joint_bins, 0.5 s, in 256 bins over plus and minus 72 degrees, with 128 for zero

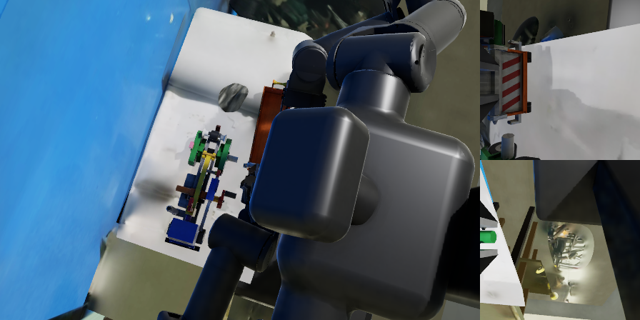R joints 36 -48 9 -126 91 -60 11, 68 -118 55, -10 69 -72, -9 71 70, 23. L joints -34 33 -91 -131 -135 -56 -21, 126 -90 68, 8 -64 -76, 99 13 0, 26. Camera 124 99 1150, 6 -18 -98, -95 -32 0

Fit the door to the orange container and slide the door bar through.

127 133 131 119 114 128 171 56 128 128 128 128 128 128 128 0
